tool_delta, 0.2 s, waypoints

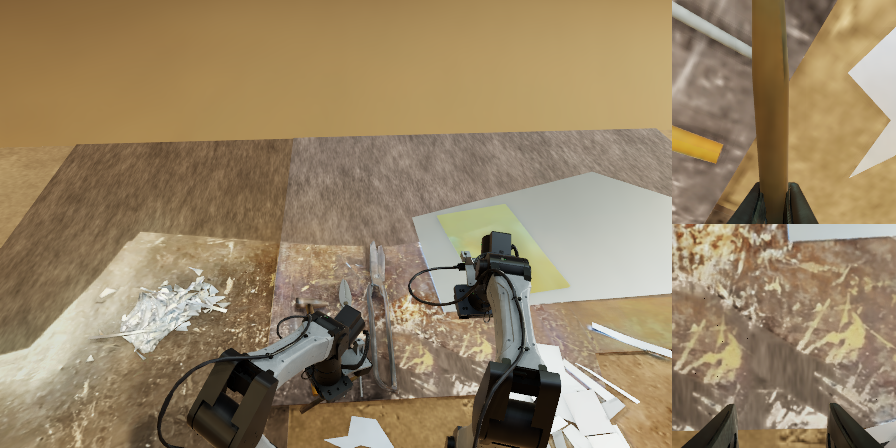R 301 807 603, -2 93 36, 100 0 5, 42. L -17 939 475, 1 100 2, 54 1 -84, 11. Camera 1016, 0 67 74, 100 0 0

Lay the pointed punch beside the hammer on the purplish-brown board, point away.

R500500500500500500501 L483475508499497475489
